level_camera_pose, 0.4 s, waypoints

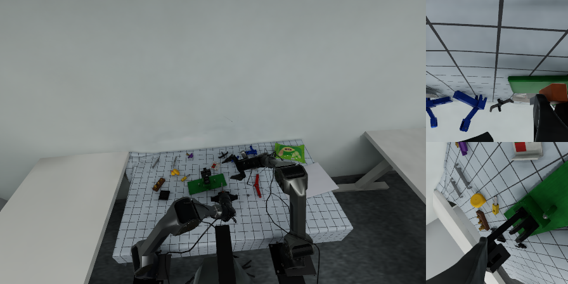R 65 855 538, -80 59 12, 45 71 -54, 100. L 31 930 428, -5 68 73, -100 0 -7, 12. Camera 984, -2 75 66, 100 3 0
R516714385420559512545571446100 L508732357495568573400500493012

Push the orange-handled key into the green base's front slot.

R516714385420559512545571447100 L492735350485566574402498482000
